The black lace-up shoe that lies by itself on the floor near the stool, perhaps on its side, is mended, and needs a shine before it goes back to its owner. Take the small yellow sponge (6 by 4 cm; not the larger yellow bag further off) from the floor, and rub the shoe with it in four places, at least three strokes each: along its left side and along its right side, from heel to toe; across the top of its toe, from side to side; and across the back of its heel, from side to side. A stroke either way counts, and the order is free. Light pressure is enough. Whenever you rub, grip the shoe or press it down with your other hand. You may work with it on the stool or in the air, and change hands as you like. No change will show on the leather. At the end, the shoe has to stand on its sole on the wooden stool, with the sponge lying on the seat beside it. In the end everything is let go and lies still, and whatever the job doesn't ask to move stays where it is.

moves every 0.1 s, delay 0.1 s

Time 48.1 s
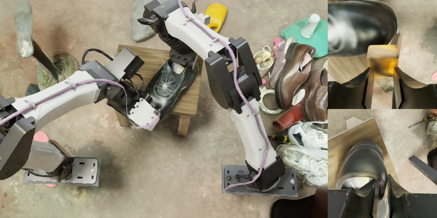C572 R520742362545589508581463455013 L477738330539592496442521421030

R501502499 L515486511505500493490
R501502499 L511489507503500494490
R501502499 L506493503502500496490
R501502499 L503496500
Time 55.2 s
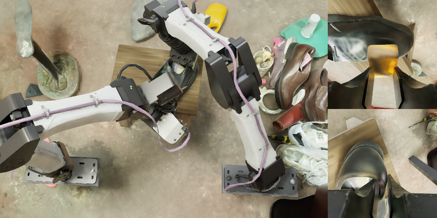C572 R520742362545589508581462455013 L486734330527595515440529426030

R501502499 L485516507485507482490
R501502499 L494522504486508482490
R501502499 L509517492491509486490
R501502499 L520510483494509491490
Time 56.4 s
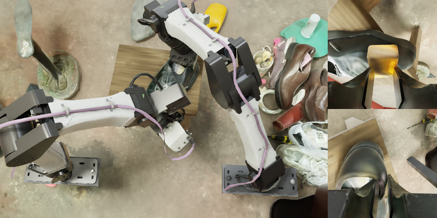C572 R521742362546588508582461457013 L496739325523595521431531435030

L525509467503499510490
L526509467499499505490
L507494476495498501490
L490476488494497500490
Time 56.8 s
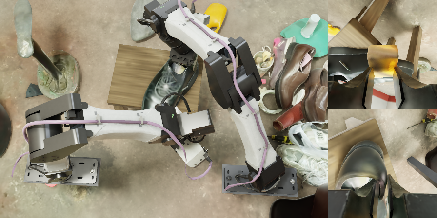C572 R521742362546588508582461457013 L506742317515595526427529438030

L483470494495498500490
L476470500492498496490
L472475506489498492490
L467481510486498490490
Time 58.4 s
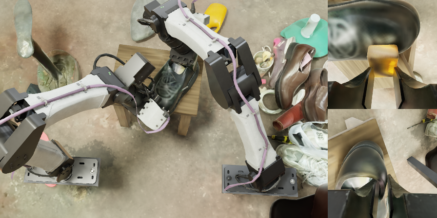C572 R521742362546588508582461457013 L485741333535593509438531428030

L531494466503502507490
L531498464504501510490
L524499468502500509490
L525503467503500509490
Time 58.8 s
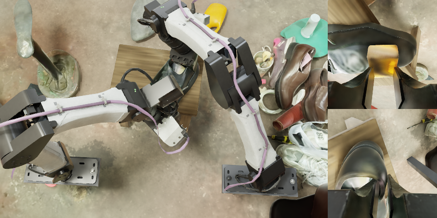C572 R521742362546588508582461457013 L495739326524595520431531435030

L522508468504500512490
L524509467503500510490
L525509466498499505490
L508494476494498501490
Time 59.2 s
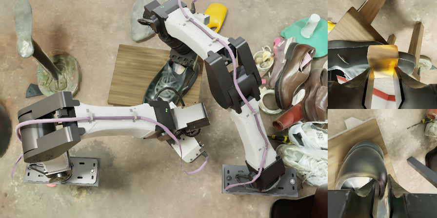C572 R521742362546588508582461457013 L504741319515595527426529439030

L490477487494497500490
L483471493495497500490
L475472499492498496490
L472476505488498492490
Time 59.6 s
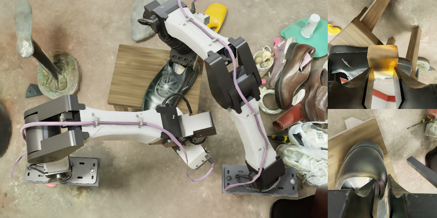C572 R521742362546588508582461457013 L504737318517595527428530438030

L466481510485498490490
L464488507483500490490
L467499505483503490490
L469507506482505489490
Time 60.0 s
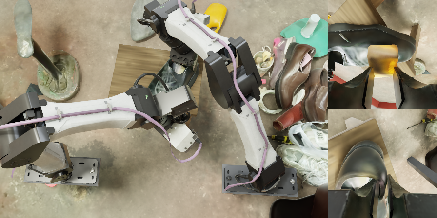C572 R521742362546588508582461457013 L493731326525595521437532430030

L471511508482505487490
L475510510483506484490
L485516507485507482490
L494522504486508482490
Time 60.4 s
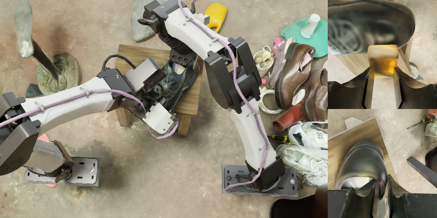C572 R521742362546588508582461457013 L481737334532594510443528423030

L508517492491509486490
L520510483494509491490
L531500471499508497490
L536495463502507503490
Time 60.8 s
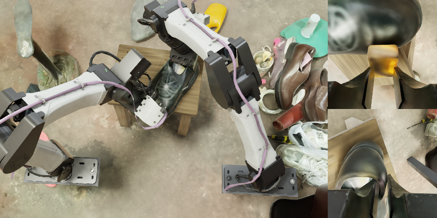C572 R521742362546588508582461457013 L483741335538592507440530426030

L529494468502504504490
L530494468503501507490
L529497466504500510490
L526498468502501508490
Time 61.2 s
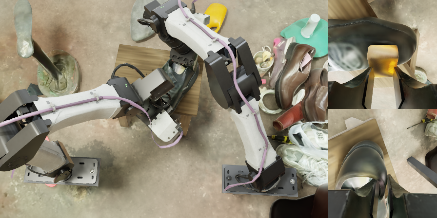C572 R521742362546588508582461457013 L491739329527595517433531432030

L523502469502501508490
L517506473501499508490
L515507475502499510490
L511506477500500507490
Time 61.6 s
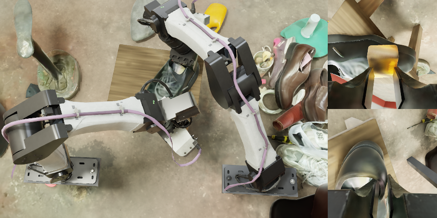C572 R521742362546588508582461457013 L499740324517595526429530436030

L511506478496500503490
L509505479494500500490
L508505480493499500490
L509505479493500500490
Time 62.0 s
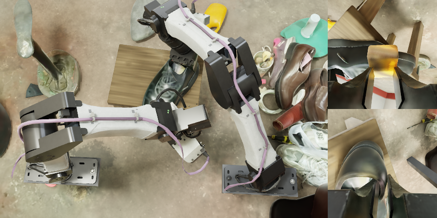C572 R521742362546588508582461457013 L502740321514595529428530437030

L509505480493500500490
L508503482493500499490
L507501483493500499490
L505501485493500499490
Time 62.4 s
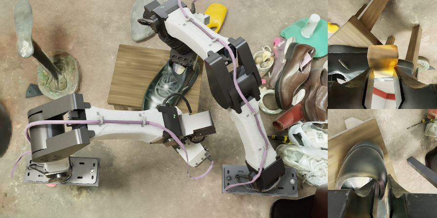C572 R521742362546588508582461457013 L504742319514595528428529437030

L503501486494500500490
L501501487494500500490
L501500488494501500490
L501500488494501500490
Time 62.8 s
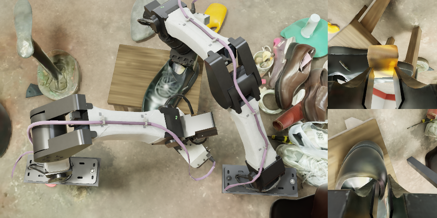C572 R521742362546588508582461457013 L505742318514595528428529437030

L501500488494501500490
L500500490494501500490
L498500492496500500490
L497500495497500501490
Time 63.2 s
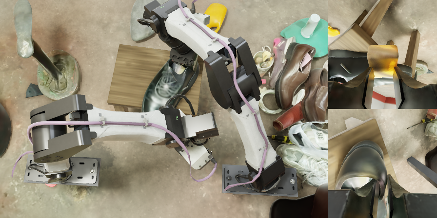C572 R521742362546588508582461457013 L507742316516596524429528436030

L496499497
L496499499
L498498500
L499498501
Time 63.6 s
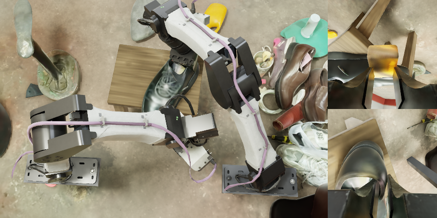C572 R521742362546588508582461457013 L506742315515596522428526435030

L500498501
L501498501
L501498501
L501498501
L501498501
L501498501
L501498501
L500498501
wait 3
R499498499 L492486503
R499494499 L485474505
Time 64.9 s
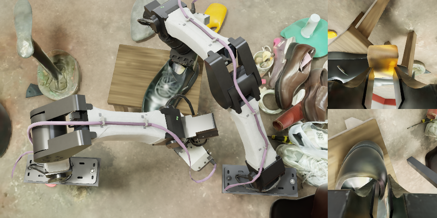C572 R521742362546588508582461457013 L506742315515596522428526435030

R499491499 L478464507
R499491500 L473472508496494498490
R499491501 L468484509490488497490
R499490502500500501490 L468495508486484496490
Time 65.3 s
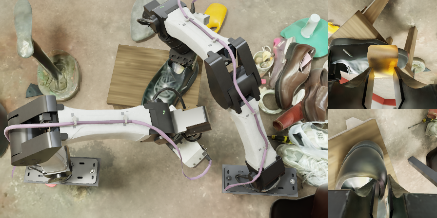C572 R520742362546589508581462456013 L501730318520595522433530432030

R497489505 L466502504482482495490
R496487507500498501490 L467508500480482495490
R495486509501497502490 L469510498479481495490
R494485510502496503490 L474510497479481494490
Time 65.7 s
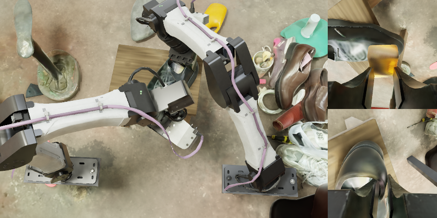C572 R520742362547588507581460457013 L492727321526596514450525417030

R492484512503495504490 L477510496479482493490
R491484514503495504490 L479511496479482492490
R489484516504495504490 L481511496478482491490
R488483516504494505490 L483511497478482491490
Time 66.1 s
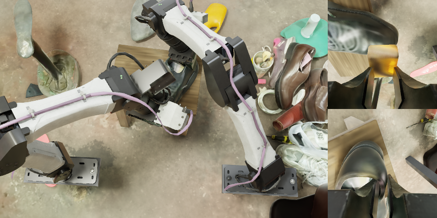C572 R520742363547588506582459459013 L485727324533594504469515406030

R488483516505494505490 L486511497478482490490
R487483516505494505490 L488510497478482489490
R486483516505494506490 L490510497478482488490
R486483517505493506490 L492509498478483488490
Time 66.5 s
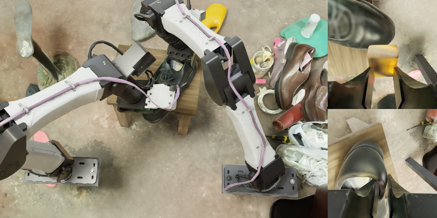C572 R519742365546588508583460461013 L480728326542591496490500401030

R486483516505493506490 L494509498478483488490
R485483516505493506490 L496509499478483487490
R485483516506494506490 L497511499477483487490
R484484516506494506490 L498513501476483487490
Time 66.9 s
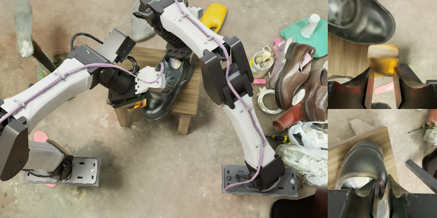C572 R518742367545589509585460464013 L476728329553584491508485402030

R484485516506493507490 L500514502476483487490
R483485517506493507490 L501513503477483487490
R482486518506493507490 L501512503477483487490
R480487520506493507490 L502511503477482486490
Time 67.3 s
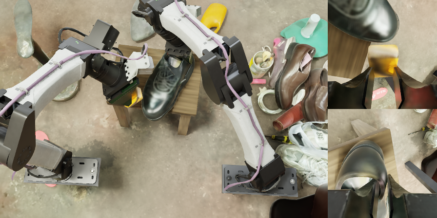C572 R517742368545589510586460467013 L474729332564576488523466409030

R480488519507493508490 L502511504477482486490
R480489518506494508490 L502510504477482486490
R480490518507494508490 L503509504477482486490
R479490518507494508490 L503508504477481486490
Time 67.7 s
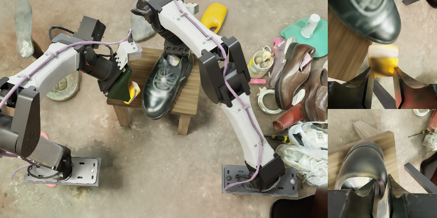C572 R516742370545589511587460470013 L473731336573567489535449422030

R480491517507495508490 L503508504476481485490
R480491517507496509490 L503507504476481485490
R480491517508496509490 L504507504476481485490
R479491517508496509490 L504505504477481485490
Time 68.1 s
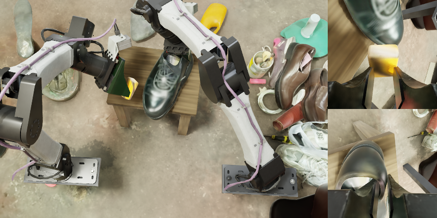C572 R516742370545589511587460471013 L473732339582557493543432440030

R479491517508496509490 L505504504477481485490
R480491516508497509490 L504504504477481485490
R487491509505499506490 L505504504477481486490
R494492500501499503490 L505504504477481486490
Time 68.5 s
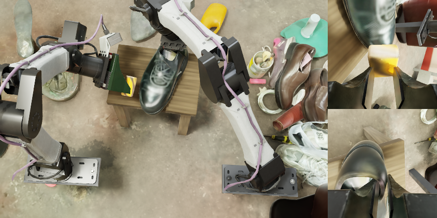C572 R512742375538590519590468471013 L473733340588548500545419462030

R497492497 L505503505477481486490
R500492495 L505503504477480485490
R500493495 L505502504478480485490
R501493496 L504501503484486488490
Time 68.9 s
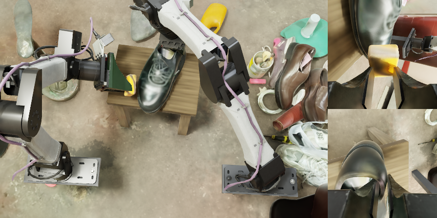C572 R511742376537591519591469471013 L474735341591541510542410489030

R501493496 L503497504491492491490
R502493496 L501496504496497493490
R503493496 L500500499497499494490
R504494497 L499501496497500495490
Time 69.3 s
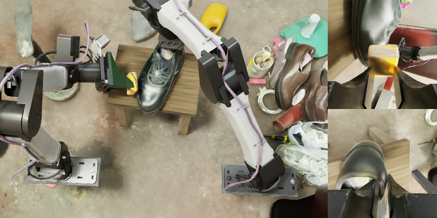C572 R511741375537591519591469472013 L475733343591538515538408497030

R503494497 L498502496498500495490
R502494499 L498503495498501496490
R502495500 L499503496498501497490
R501495501 L500502497
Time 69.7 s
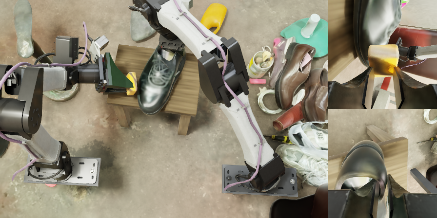C572 R511741374538591517591468472013 L475734342593534514535406499030

R500495501
R501497501
hold
hold
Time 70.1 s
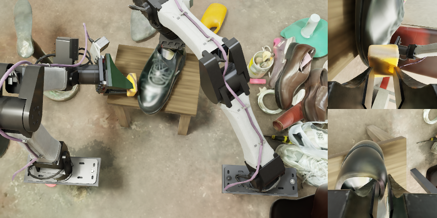C572 R511739374537591519591469472013 L475734342593533513534406498030

R501502501
R501503501
R501502500
R501502500
R500502500
R500502500
R500502500
R501502500
R501502500
R501502500
R500502500
R500502500
R500505500 L502506501
R501509500 L505511501
R501511500 L507513501
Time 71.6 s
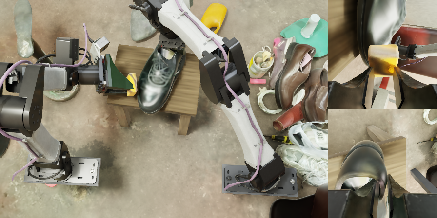C572 R511740374537591518591469472013 L475735342593533513534406500030

R500513501 L510510502
R498510503 L514506504503500501490
R497509505 L517504505504500501490
R498508504 L517503512503501500490
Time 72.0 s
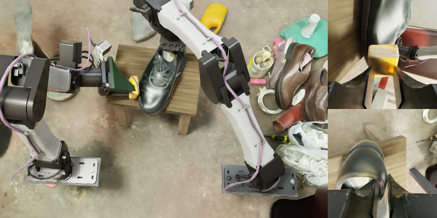C572 R512742374538591517591468472013 L477738342593533513534406501030

R498507503 L516502519502502500490
R498506503 L513500520503502500490
R499506503 L513495524505502499490
R497506502 L512494522505503499490
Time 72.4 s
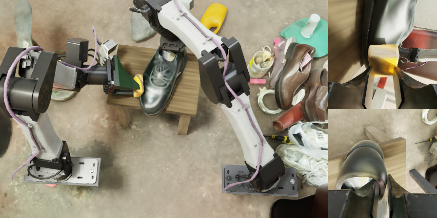C572 R512742374539590518590467472013 L480740345594533511533406502030

R497506502 L512495521504503499490
R496506501 L512494520504503499490
R496506501 L512494519506504499490
R496506501 L512493520507503500490
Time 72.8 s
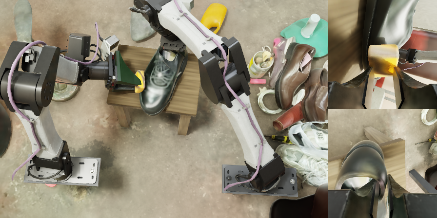C572 R513742374539590519590467472013 L480741348594532508532405506030

R496506501 L512493522508504500490
R496505501 L512494522509504500490
R496505501 L511496517508503500490
R496505500 L509498508505503501490
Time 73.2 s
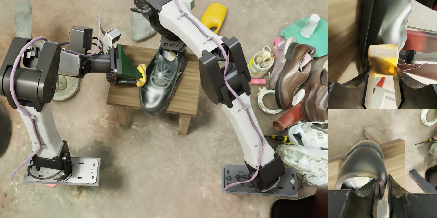C572 R513742374539590519590467472013 L482739353595531508531405502030

R497505500 L508499504504502501490
R497505500 L507498504504502501490
R497505500 L507498504504502501490
R497505500 L507498504504502501490
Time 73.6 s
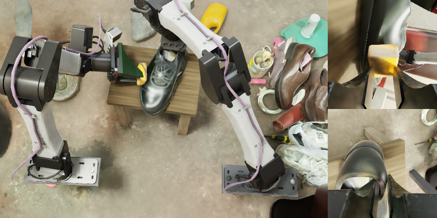C572 R513742374539590519590467472013 L482740353595531508531405501030

R497505500 L507499504504502501490
R497505500 L506499504503501500490
R497505500 L505499504503501500490
R497505500 L504500504503501500490
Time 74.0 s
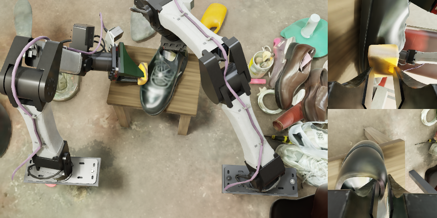C572 R513742374539590519590467472013 L482739353595532507532405500030

R497505500 L504500504503500500490
R497505500 L504500504503500500490
R497505500 L507499518503503499490
R497504500 L510498532502506498490
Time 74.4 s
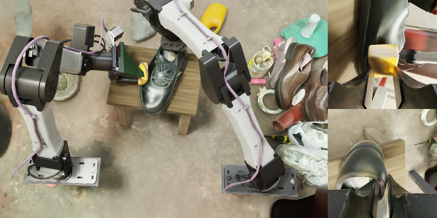C572 R513742374539590519590467472013 L483739353595531506531405501030

R497504500 L512497541503507497490
R496504500 L514499544505507498490
R497504500 L515503539504507500490
R497504500 L515505533502508500490
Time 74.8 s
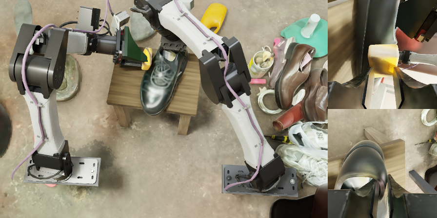C572 R513742374539590519590467472013 L486737369596527500527404496030

R497504500 L511505517499507500490
R497505500 L509505507496506500490
R497505500 L508504503494506499490
R497505500 L509503505494505499490
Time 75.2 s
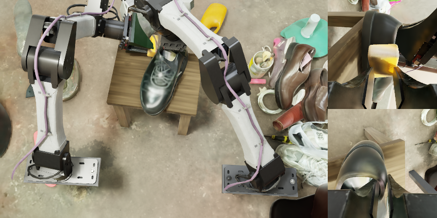C572 R513742374539590519590467472013 L490739377596528495528404492030

R497505500 L508502505495505498490
R497504500 L507500501495505498490
R497505500 L506499500495504497490
R497505500 L505499499495504497490
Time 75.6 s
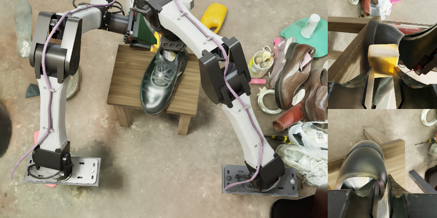C572 R513742374539590519590467472013 L492740381596528492528404491030

R497505500 L505498499495503497490
R497505500 L505498500495503497490
R497505500 L504497498495503497490
R497505500 L502497497495503497490
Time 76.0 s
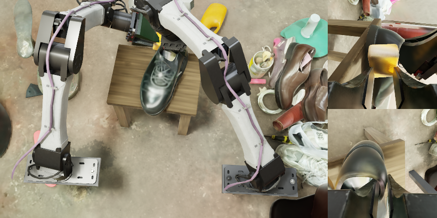C572 R513742374539590519590467472013 L494740383595528490527404490030

R497505500 L500497495495502497490
R497505500 L499497494495502497490
R497505500 L499497494495502497490
R497505500 L499497494495501497490
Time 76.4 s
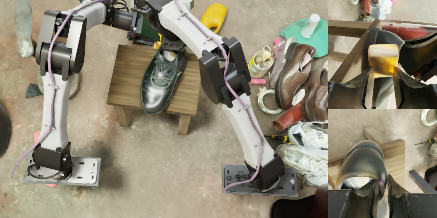C572 R513742374539590519590467472013 L494740383595528489527404490030

R497505500 L499497495495501497490
R497505500 L499497495496501498490
R497504500 L499498496496501498490
R497505500 L499498496496500498490
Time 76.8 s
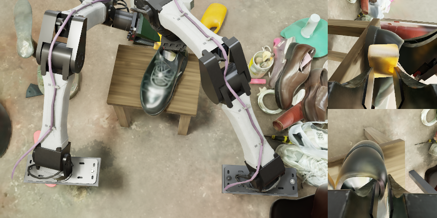C572 R513742374539590519590467472013 L494740383596527488526404491030

R497505500 L499498496497500499490
R497505500 L500498497497500499490
R497505500 L500498497
R497505500 L500499497
R497505500 L500499497
